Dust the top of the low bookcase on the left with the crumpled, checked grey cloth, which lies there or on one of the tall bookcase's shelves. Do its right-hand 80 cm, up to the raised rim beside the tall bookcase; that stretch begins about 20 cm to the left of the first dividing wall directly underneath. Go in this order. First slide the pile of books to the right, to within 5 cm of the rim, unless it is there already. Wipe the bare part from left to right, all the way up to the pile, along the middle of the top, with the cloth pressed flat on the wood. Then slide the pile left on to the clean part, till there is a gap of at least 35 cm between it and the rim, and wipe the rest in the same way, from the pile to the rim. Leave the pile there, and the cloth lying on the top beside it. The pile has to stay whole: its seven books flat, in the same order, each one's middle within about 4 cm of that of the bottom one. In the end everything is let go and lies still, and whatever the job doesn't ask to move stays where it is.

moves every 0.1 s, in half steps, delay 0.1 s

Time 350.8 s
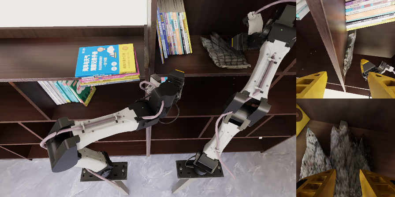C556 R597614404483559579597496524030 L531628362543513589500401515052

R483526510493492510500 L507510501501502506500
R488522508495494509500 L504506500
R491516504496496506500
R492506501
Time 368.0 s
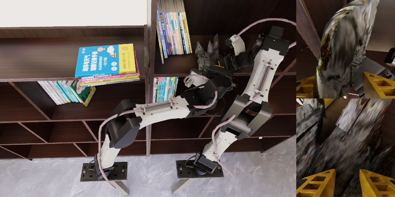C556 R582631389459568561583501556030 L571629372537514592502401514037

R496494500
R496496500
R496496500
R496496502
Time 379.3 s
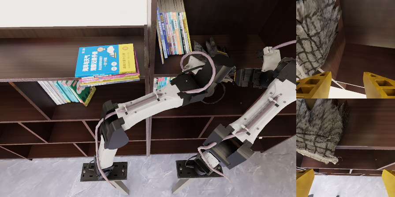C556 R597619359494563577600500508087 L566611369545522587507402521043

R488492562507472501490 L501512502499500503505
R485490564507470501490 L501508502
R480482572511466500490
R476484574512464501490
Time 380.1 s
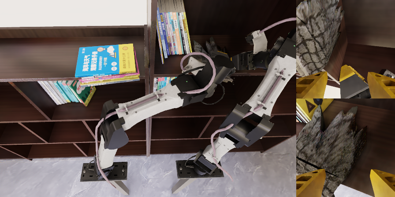C556 R592618382469560574592501538057 L566612369545523587508403521051

R459510566508468503490 L496512495
R463508554507474501490 L494512496
R463514556505474502490 L485518487503498497500
R463514560507472501490 L478516479506498493500
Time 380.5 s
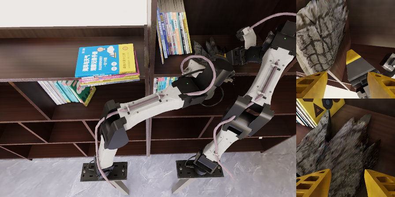C556 R586621391458559569586502550041 L566617369544524586510403522051

R465522555504474500491 L467530471505496496500
R471534539501478502495 L464534468505496498500
R482534523500482500500 L470536467507494497500
R484534518499484498500 L475538474507494497500
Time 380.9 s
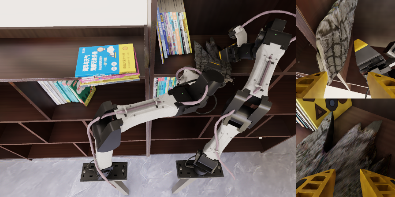C556 R582625398451559565580501559031 L562625366544521587507402520051

R487528515498488501500 L490538487506492499500
R492526512498490501500 L501538497506492499500
R494522511496496502500 L513528510506492499500
R495520513494502501500 L523540516502492504500
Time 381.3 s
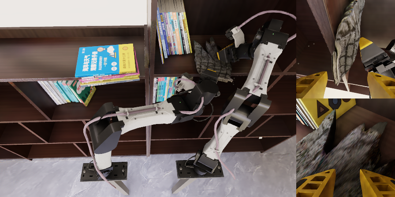C556 R580626399450559563578499563031 L561630365543516589503401516051

R496520519488510499500 L530544524499494507500
R499522522483520497500 L532526527500494504500
R503520521483522497500 L532496527
R505516517486520498500 L526480530505496496500
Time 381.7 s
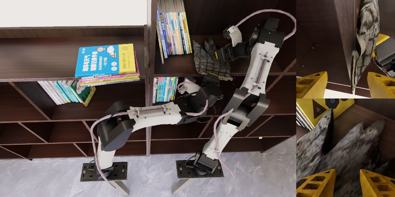C556 R579627401454562563580499560031 L566637367541518589507402517051

R508512512490514498500 L518484527
R507508510495510498500 L514494527
R506504508497506499500 L513496525
R503504507 L515496524
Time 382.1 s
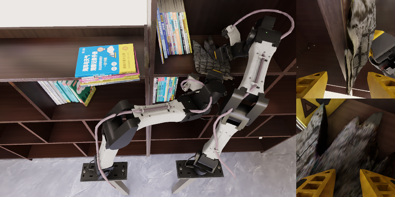C556 R580628402458565563584501554031 L569636370541516590505401515051

R501504508 L514498522
R501504506 L514498522
R501502506 L514500522
R501502506 L512498521
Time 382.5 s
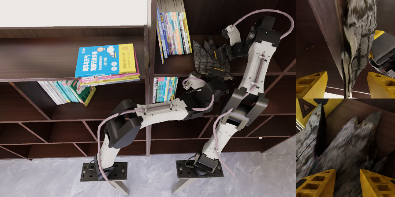C556 R580628402459566563585501553031 L571635372540516590505401515051

R501502506 L509498516
R502504504 L506498513
R502504504 L505498511
L505500511
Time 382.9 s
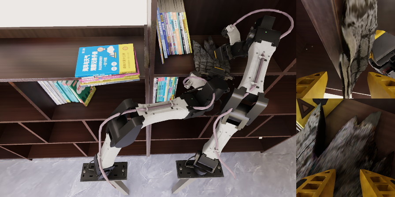C556 R580628402460566563585501553031 L571635373540516590505401515051

L505500511
L503500507
L502500504
hold
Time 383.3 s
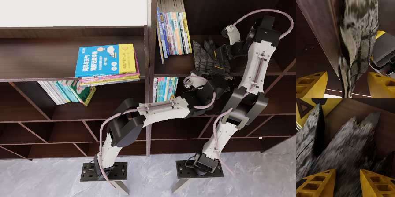C556 R580629403459566563585501553031 L572635374540516590505401515051

hold
hold
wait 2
R500500489 L500492500
R499500478503500503500 L500482500
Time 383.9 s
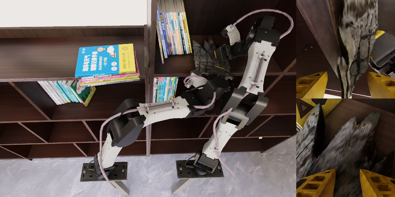C556 R580629403460566563585501553031 L572635374540516590505401515051

R497500479 L500476491499502498495
R492498477 L500476480499504498495
R496494480 L500484480499504498490
R496496482 L501480482500504496490
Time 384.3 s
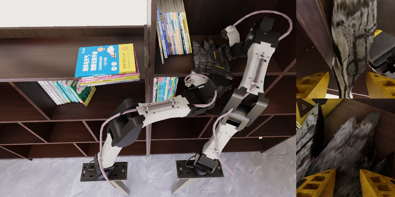C556 R580629403459565564585501553031 L572634374540518590507402516045

R496496476 L501476482502502495494
R496496471 L499476483502502495500
R497494464497500499500 L500476485
R497496460 L500478485502500495500
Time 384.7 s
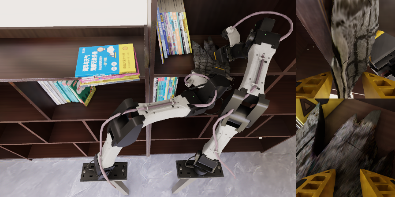C556 R580629401459565564585501553031 L572635374540518590508402516037

R499498463 L497478488
R499498463 L497478488502498495500
R500502465498498496500 L495478493502496495500
R498502466 L494480496502494495500
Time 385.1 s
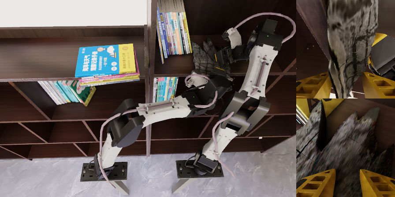C556 R580629397459565564585501553031 L573634373541518590507402516037

R499500468 L493484499500494496500
R499500468 L496488500500494496500
R499500468497498497500 L498494501499494498500
R499500468 L500498500499494498500
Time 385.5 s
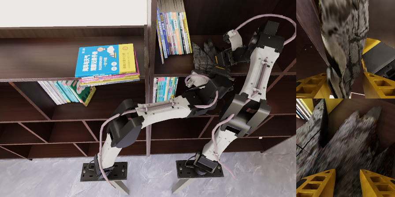C556 R580629394460566563585501553031 L572632373538516591505401516037

R498500477
R501500482 L504510500
R499500483 L505512502
R500502485 L505512502
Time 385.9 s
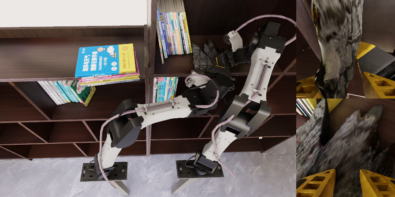C556 R579629392460567562584501554031 L571630373537515592503401515037

R500500485 L505514502
R500500485 L505514502
R499500487 L505514502
R499500494 L505514502
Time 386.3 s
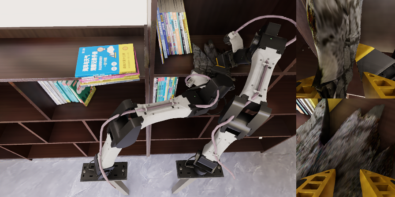C556 R579629391460567562584501554031 L571630373537515592503401515037

L505514502
L505514502
L504512500
L502506499
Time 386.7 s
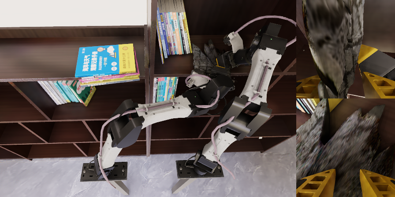C556 R579628390460567562584501554031 L572631373537516592504401516037

hold
hold
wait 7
R500506500 L499498503502500499500
R500510500 L498494505503500497500
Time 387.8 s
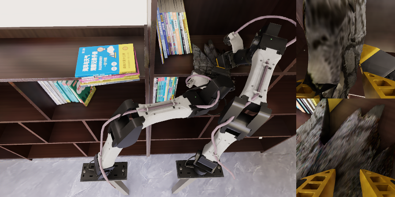C556 R579629390460567562584501554031 L572631373537516592504401516037

R500510496 L498496505
R500506491 L497500503
R501504487 L497504503
R502504484498500501500 L497504503
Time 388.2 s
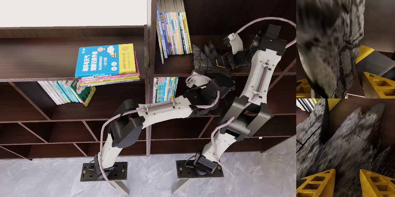C556 R579629389460567562584501554031 L572630373537515592502401515037

R502502484 L497504503
R501504487 L497504503
R499504487 L497504503
R498502486 L496506502
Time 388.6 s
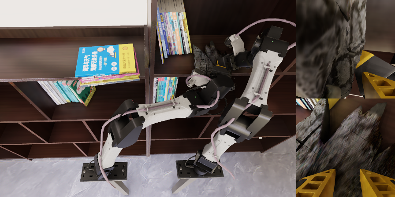C556 R580629387460567562585502553031 L572630373537514592501401515037

R499502487 L498506501
R499504492 L500506500
R498504496 L500502500
R497504497
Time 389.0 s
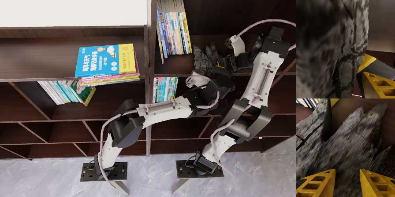C556 R580629386460567562585502553031 L572631373537515592502401515037

R497504497
R497504497
R497502497
hold
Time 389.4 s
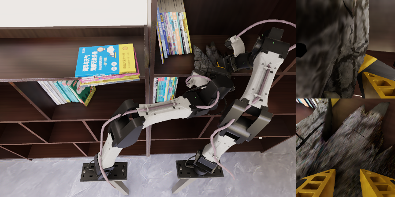C556 R580630386459567562585502553031 L572631373537515592503401515037

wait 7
L498498501500496500500
L498498501500490500500
L497498503502490499495
L496496506502490499495
L496494506501490497490
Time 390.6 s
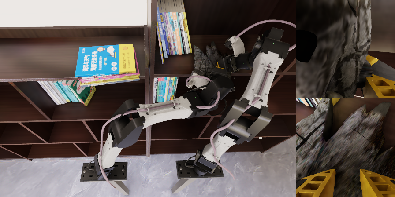C556 R580630386459567562584502554031 L572632373536515592504401515034

L498492505501492497490
L498492505501492497490
L498492505501494497490
L498492505501494497490
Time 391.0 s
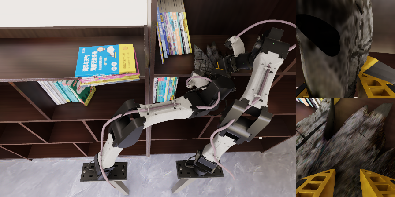C556 R580630386459567562584502554031 L572632373534515593504401514020

L499492503500496496491
L499492503500498496492
L498494501500500496495
L500494500501500497495
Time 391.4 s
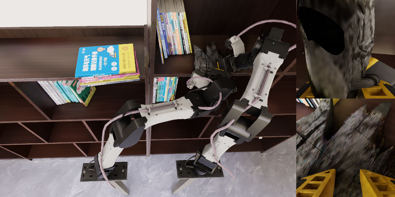C556 R580630386459567562584502554031 L572632373533515593503401514017

L500494500499500498505
L500494500
L500494500
L500496500
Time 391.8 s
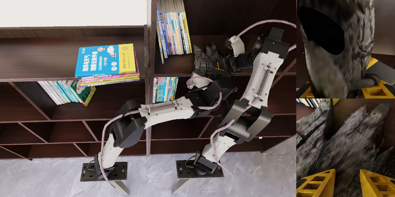C556 R580630386459567562584502554031 L572631373533515593503401515017

L500496500
L500496500
L500496500
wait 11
R511486500501502502500
R519470498503504503500
R535446495508508503500
R549430498515510504500
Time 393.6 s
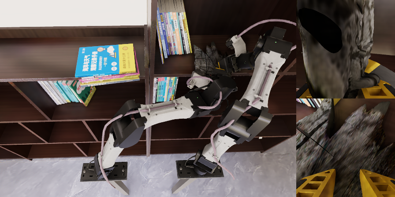C556 R581628384460568561585504552031 L572630373533514593502401514017

R538440503517508503500 L500508500
R540448487514514502500 L499510498
R543458470511522504500 L500510500
R546458465512526501500 L500510500
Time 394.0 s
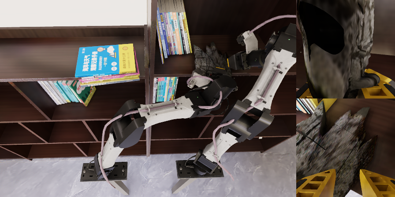C556 R588622381464566566589503545031 L572630373533514593501401514017

R539456450512532501540 L497500497499502503500
R535462436509536500540 L494490496497504503500
R530472445507532501540 L494486496495506502500
R522490440504534500525 L490462493494508501500
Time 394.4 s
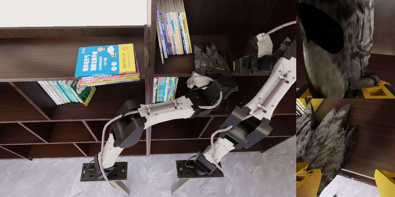C556 R595617372477564573596501529076 L572631373532516593503401515017

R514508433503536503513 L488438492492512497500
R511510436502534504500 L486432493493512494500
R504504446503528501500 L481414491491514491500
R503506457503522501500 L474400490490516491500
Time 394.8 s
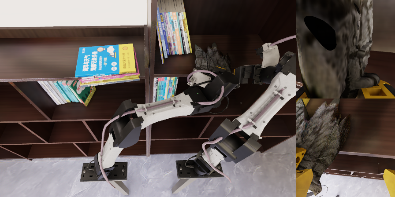C556 R597619361489563577599501513093 L572629372536523591509403521017

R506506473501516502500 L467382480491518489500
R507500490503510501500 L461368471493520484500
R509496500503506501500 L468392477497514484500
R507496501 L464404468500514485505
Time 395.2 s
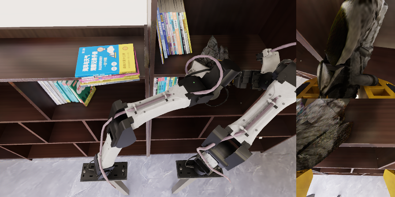C556 R596620357494563577600502506093 L569617369542529586512404527021

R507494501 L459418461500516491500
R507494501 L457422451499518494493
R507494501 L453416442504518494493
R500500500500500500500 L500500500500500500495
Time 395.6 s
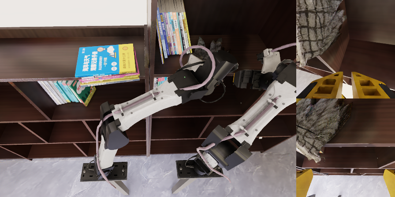C556 R597620357495563577600502505093 L564607364549528583510404527007

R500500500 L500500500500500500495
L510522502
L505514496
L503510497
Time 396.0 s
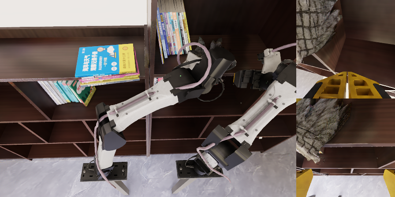C556 R597620357495563578600502505093 L563604363550526583508404526000

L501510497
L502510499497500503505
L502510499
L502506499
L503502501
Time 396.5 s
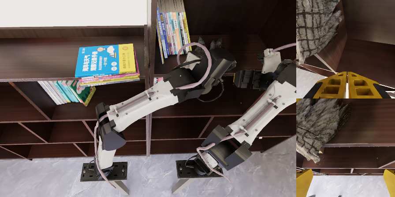C556 R597620357495563578600502504093 L562605363549528583509404527000

L503502501
R497496519500496500495 L505516496503502501540
R494492536499490498495 L503530492504502500540
R489484559499484498490 L501552487505502502540
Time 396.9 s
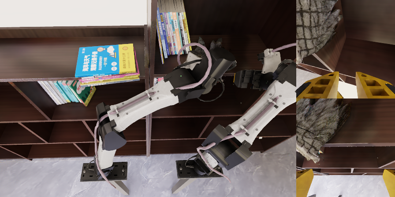C556 R597620358494564577600503505091 L563605363550526583507404526030

R483478575498480496490 L493552479508502503523
R479478581498480496490 L484538474513502499512
R470484581497482497490 L481532478513500501500
R462490578497482497490 L483536481512500503500
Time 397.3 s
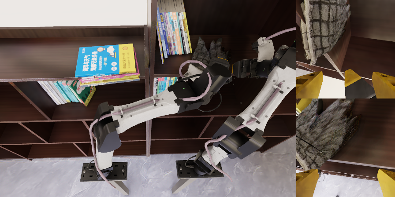C556 R595618370485565575598501518076 L566617362551523583506403524063

R460492577497484497490 L486542484512500503500
R470494555497490499490 L485532487509500505500
R470496551497492499490 L487528490507500506500
R468496547497494499490 L489516494509500500500
